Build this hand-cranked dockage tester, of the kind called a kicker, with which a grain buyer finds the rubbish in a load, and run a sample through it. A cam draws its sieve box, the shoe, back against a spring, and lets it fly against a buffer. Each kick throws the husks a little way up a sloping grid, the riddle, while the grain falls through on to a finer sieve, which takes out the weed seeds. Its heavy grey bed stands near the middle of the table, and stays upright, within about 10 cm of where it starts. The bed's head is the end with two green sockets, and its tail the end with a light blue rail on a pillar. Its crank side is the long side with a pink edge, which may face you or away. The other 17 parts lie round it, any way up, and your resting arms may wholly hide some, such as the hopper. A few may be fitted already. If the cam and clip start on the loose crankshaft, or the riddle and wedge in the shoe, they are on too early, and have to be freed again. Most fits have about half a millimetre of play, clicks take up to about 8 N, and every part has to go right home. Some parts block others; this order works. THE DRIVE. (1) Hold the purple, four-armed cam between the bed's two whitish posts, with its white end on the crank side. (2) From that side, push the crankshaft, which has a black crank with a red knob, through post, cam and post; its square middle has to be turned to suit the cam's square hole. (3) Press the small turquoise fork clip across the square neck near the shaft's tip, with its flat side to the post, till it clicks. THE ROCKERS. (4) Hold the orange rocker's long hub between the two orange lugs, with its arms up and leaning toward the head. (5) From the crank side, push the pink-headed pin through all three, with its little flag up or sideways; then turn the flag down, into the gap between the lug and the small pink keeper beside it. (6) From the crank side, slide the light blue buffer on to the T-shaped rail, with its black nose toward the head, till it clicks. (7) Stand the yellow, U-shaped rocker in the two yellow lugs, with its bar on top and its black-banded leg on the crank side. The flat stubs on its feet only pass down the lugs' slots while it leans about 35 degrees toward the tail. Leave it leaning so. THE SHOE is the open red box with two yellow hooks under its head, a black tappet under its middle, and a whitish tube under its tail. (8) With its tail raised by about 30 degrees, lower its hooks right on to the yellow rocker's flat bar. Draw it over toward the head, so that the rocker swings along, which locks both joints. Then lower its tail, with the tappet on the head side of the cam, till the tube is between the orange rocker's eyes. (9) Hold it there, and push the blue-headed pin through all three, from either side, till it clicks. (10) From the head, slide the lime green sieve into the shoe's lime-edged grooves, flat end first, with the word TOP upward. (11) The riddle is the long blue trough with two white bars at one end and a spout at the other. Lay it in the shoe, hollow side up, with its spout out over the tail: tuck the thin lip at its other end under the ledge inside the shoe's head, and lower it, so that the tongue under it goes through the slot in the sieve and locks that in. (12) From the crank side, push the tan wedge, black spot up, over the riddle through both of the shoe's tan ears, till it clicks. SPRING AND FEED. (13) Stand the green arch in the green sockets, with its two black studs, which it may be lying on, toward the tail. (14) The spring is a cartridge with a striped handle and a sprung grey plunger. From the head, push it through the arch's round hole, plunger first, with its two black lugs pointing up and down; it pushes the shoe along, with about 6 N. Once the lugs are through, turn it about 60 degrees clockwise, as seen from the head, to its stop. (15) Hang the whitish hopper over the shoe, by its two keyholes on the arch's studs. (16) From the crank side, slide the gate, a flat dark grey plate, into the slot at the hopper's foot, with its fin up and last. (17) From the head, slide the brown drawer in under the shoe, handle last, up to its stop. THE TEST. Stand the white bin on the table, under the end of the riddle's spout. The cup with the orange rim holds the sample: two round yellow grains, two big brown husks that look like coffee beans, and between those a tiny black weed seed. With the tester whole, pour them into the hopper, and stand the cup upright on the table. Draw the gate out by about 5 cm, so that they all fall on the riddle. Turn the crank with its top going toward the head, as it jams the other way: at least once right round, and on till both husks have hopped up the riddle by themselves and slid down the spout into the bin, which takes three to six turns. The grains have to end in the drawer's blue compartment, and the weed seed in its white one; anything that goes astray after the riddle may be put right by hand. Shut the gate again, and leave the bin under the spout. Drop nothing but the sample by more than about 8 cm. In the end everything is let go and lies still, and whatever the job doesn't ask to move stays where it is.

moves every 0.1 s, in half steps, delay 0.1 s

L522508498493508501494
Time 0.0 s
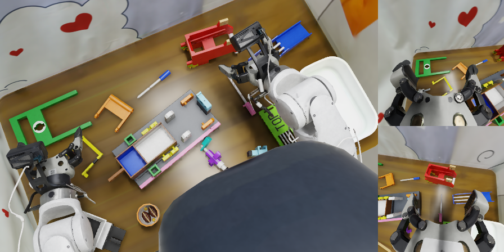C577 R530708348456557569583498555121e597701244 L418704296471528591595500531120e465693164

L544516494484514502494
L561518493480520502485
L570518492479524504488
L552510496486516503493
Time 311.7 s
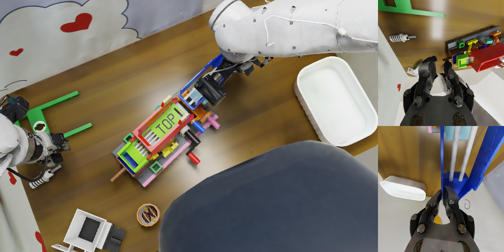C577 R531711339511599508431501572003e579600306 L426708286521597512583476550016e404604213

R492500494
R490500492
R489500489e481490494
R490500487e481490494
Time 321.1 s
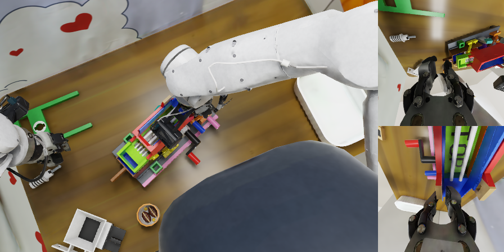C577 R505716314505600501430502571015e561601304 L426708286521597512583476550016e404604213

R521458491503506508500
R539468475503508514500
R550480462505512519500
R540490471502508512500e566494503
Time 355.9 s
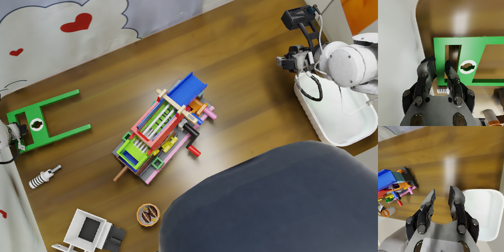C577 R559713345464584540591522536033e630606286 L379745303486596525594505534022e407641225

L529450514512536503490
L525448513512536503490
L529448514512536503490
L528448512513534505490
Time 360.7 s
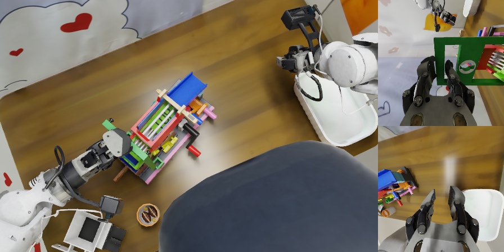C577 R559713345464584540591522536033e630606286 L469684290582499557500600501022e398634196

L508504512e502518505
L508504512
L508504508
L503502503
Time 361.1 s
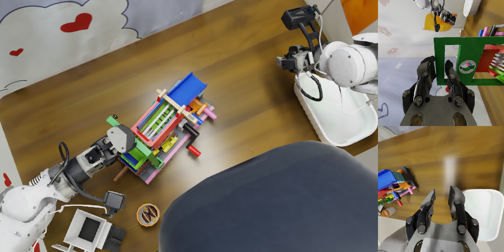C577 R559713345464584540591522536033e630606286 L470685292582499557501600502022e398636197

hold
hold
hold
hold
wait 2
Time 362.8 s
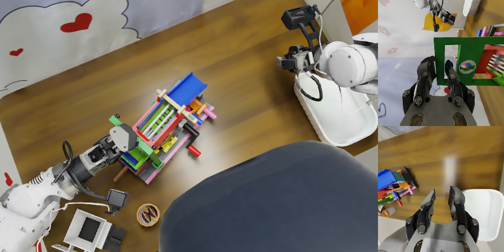C577 R559713345464584540591522536033e630606286 L471688293582497557501600502022e398638200

L499516497
L499514497
L501516498
L501514498
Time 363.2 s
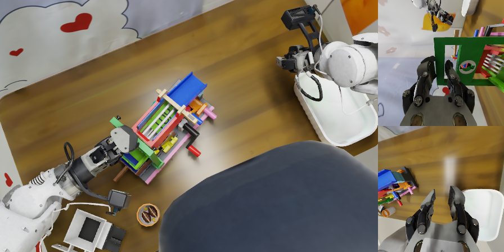C577 R559713345464584540591522536033e630606286 L471691293582498557501600502022e399641199

L501514498
L501516498
L501516498e504518495
L501516498e505520493
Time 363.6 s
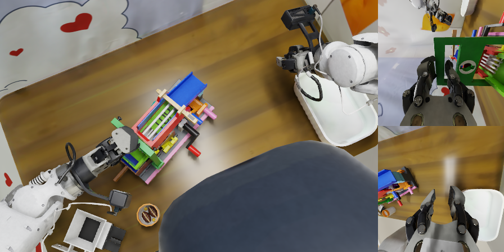C577 R559713345464584540591522536033e630606286 L471694293582498557501600502022e399642200

L499514497
L499510497
L501506498
L501504498
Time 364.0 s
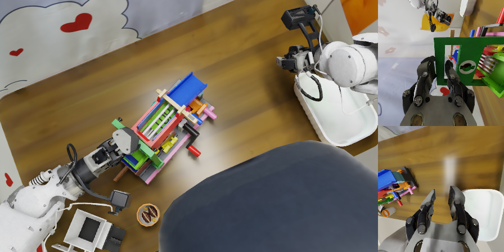C577 R559713345464584540591522536033e630606286 L471695293582497557502600502022e400645200

L499504497
L499504497
L499504497
L501504498
L501504498
L500504500
hold
L498504499
L500504500500500500522
L499502502500500500522
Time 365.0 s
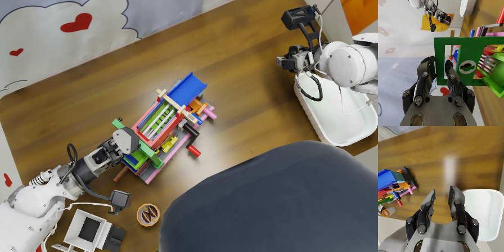C577 R559713345464584540591522536033e630606286 L471696293582497557501600502022e400645200

L499502502500500500518
L500498500
L487498490
L475498483
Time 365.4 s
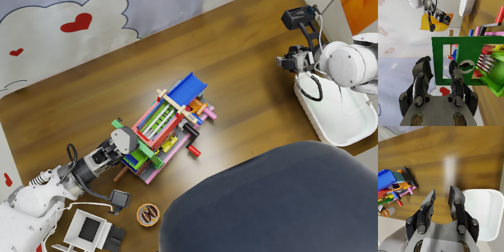C577 R559713345464584540591522536033e630606286 L471696293582498557501600502042e400645200

L459506483493496501500e497498466
L457512484486494503500e496494462
L465516496480488502500
L476522505472486504500
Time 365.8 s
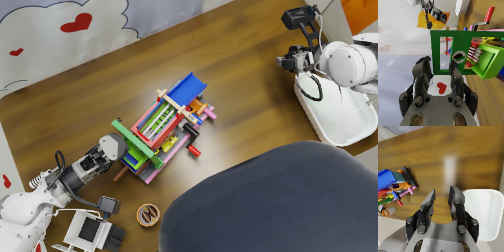C577 R559713345464584540591522536033e630606286 L463699289581504559499600494042e399643194

L480522507469486507500
L477524508468484508500
L473524508469482507500
L469526507471482507500
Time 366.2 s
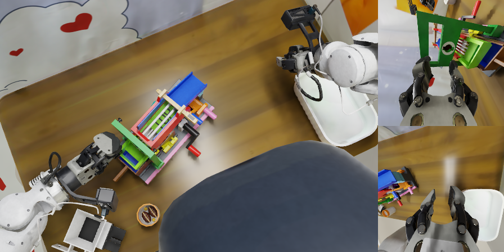C577 R559713345464584540591522536033e630606286 L458706291573523565496595470042e398640190

L464528504470482509500
L462528504469482511500
L460528503471482512500
L458526502474482511500
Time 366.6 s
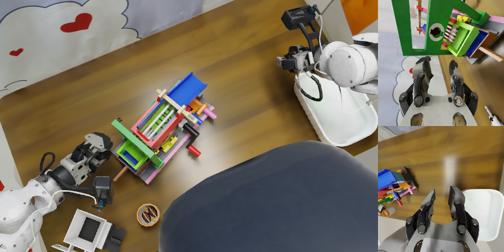C577 R559713345464584540591522536033e630606286 L451713291563542566495587450042e398637188

L453528498473480513500
L451530497473480513500
L451528497473480513500
L450528496473478513500
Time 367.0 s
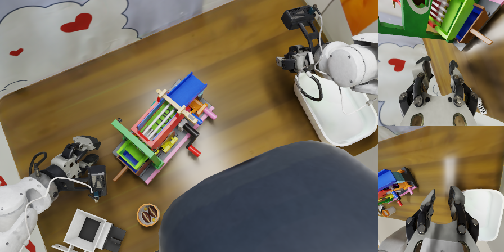C577 R559713345464584540591522536033e630606286 L439721290546563562496571430042e398635187

L450526496475478513500
L450526496475478513500
L448524496475478513500
L446524495477478514500
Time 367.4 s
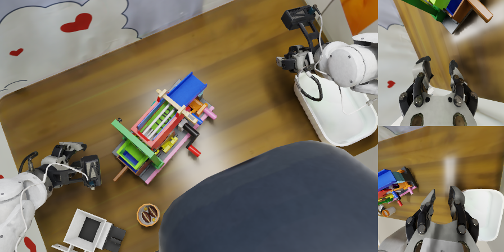C577 R559713345464584540591522536033e630606286 L429728288531578555502557418042e397634188

L447522493478476512500
L447524491478476512500
L449522492477478514500
L451522488475476513500
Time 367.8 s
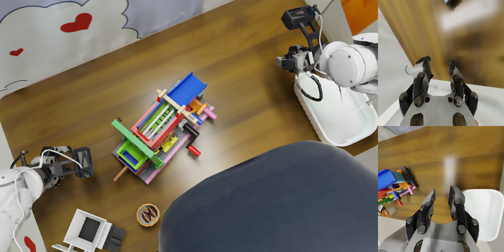C577 R559713345464584540591522536033e630606286 L416735284512591540514539409042e398635193

L453520489475476513500
L453520487477476514500
L457516489478476512500
L459516485476476512500
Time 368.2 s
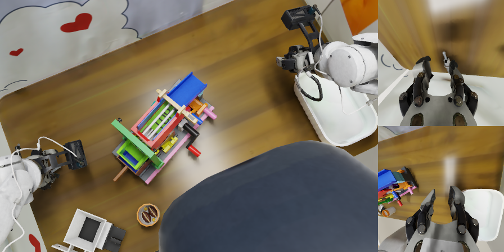C577 R559713345464584540591522536033e630606286 L406741280496597523527523407042e398637199

L460516486478476512500
L465514485480478511500
L477510488485486509500e507494535
L483508489486488507500e506492533
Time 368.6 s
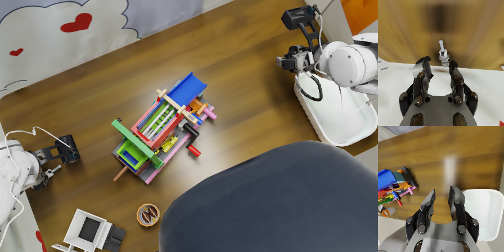C577 R559713345464584540591522536033e630606286 L399743276487599507540511409042e400638206

L482504490486488507500
L483504493489490506500
L488504493491490505500
L492504494495492502500
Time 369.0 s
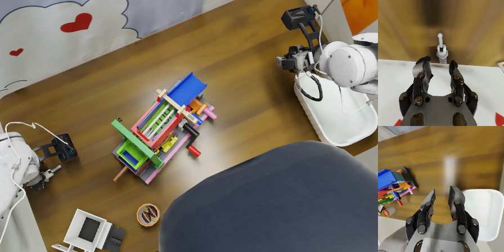C577 R559713345464584540591522536033e630606286 L395745273482598495548504412042e401638212

L492504494495494502500
L490506492492492503500
L490506492491492505500
L493504495495494502500
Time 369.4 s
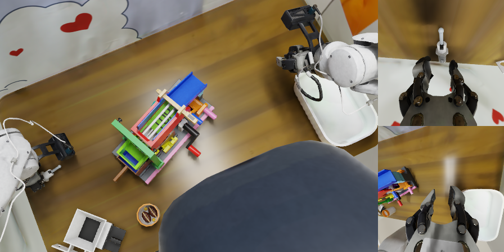C577 R559713345464584540591522536033e630606286 L393746272480598490552502415042e402639214

hold
Le501492507
Le501492507
hold
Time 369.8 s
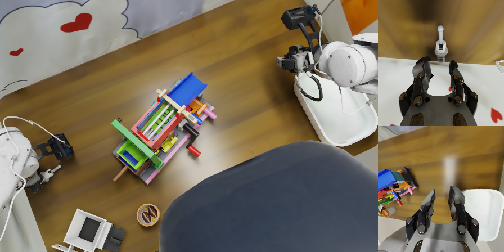C577 R559713345464584540591522536033e630606286 L393747271480597487554500416042e403639216

hold
hold
hold
hold
hold
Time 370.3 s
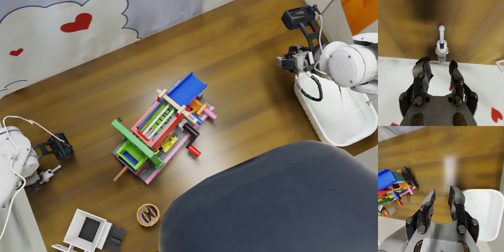C577 R559713345464584540591522536033e630606286 L392746271480597487554500416042e403638216

hold
hold
hold
hold
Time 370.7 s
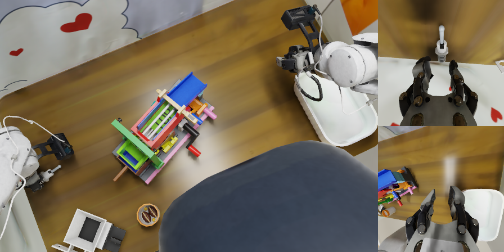C577 R559713345464584540591522536033e630606286 L393746271480597487554500416042e403639216

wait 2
L500514496
L497524492497500501500
L495526487
L497516492
L496514494
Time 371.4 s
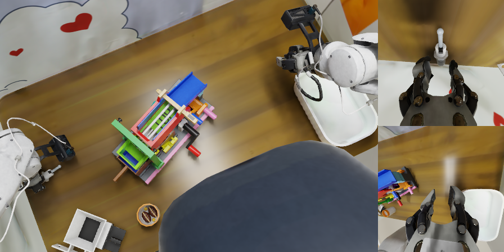C577 R559713345464584540591522536033e630606286 L392750270480597486554500416042e403640217

L497514497
L495516496
L495516496
L496516494
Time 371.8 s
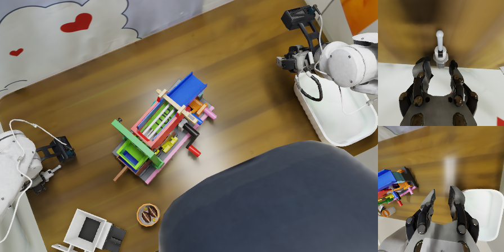C577 R559713345464584540591522536033e630606286 L392752270480597486554500416042e404641218

L496514494
L497508497
L497502497
L498502499500500500460
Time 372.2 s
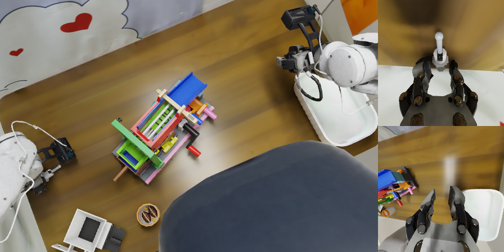C577 R559713345464584540591522536033e630606286 L391754269480597486555500416042e404642218

L498502499500500500460e501494507
L499500497499500502472
L499500497499500502474
L499502497498502499474
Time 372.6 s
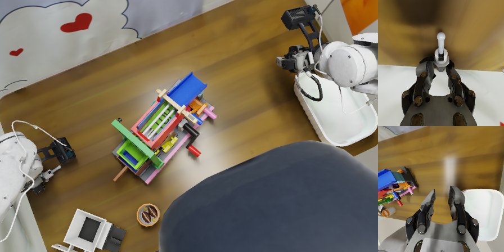C577 R559713345464584540591522536033e630606286 L391754270479597486555500416027e404642219

L501502498498502499474
hold
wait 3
L504486502500498500490
L506470502500496500490
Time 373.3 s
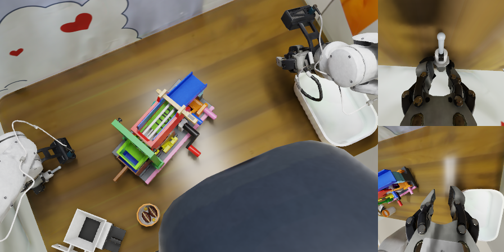C577 R559713345464584540591522536033e630606286 L391754269479597486554499416027e404642219

L517464516502488501490
L532468526502480501490
L551480539503476499490
L560492544503470499490
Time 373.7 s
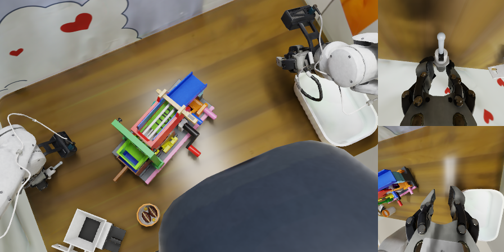C577 R559713345464584540591522536033e630606286 L395749270480597483562499422027e404640220

L536498528500482500490
L537500526500482500490
L547500533500470500490
L540498530503482499490
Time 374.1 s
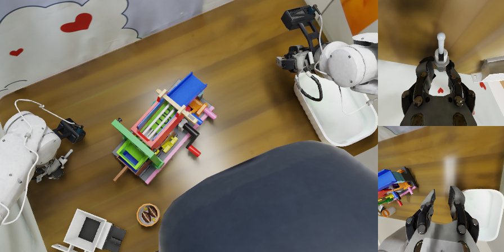C577 R559713345464584540591522536033e630606286 L404749276484597480575499434027e408642226

L536500528502482501490
L548500531500470500490
L542500528501482498490e523498533
L531500524500484500490e520494530
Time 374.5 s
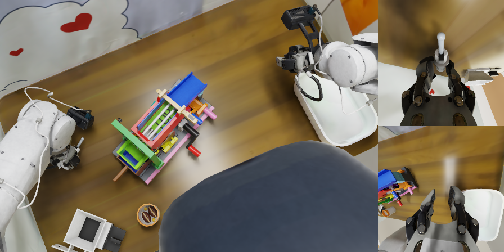C577 R559713345464584540591522536033e630606286 L416749283489597478587499450027e413644232

L528500522500480504490
L533500525502482501490
L520500515501490498490
L512504512500492500490
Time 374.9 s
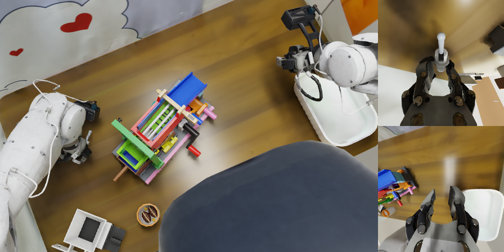C577 R559713345464584540591522536033e630606286 L421750286491597477592500461027e417645237

L512510512500492500490e518498520
L515510511500492500490e518498520
L504506510501494503490
L503504508
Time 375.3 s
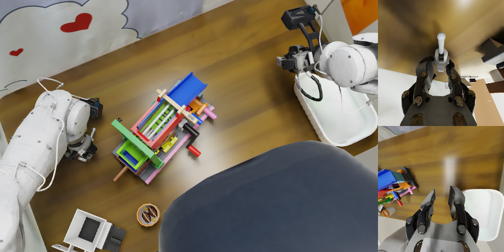C577 R559713345464584540591522536033e630606286 L425752288493597477594499467027e420646240

L503508503
L500512504
L500514504
L501510503499498502490
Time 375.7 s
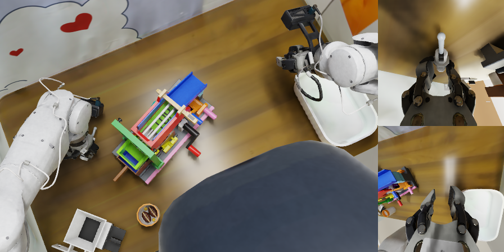C577 R559713345464584540591522536033e630606286 L425754289493597477595499468027e421647241

Le507494509
Le504492506
hold
hold
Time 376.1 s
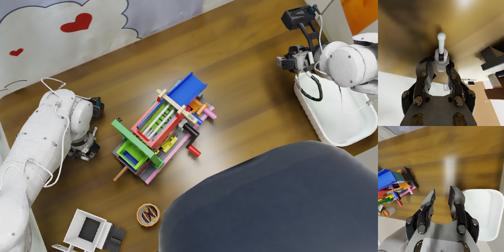C577 R559713345464584540591522536033e630606286 L426754289493597476595499469027e422647242

hold
L497500501500502500514
L497500501500502500513
L499500502500500500510
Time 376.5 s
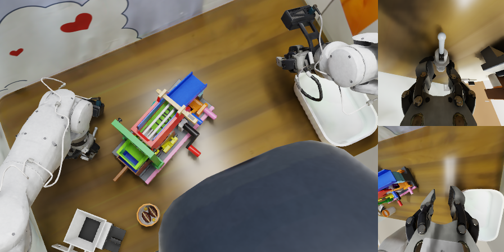C577 R559713345464584540591522536033e630606286 L425754289493597476595499468033e422647242

hold
hold
hold
hold
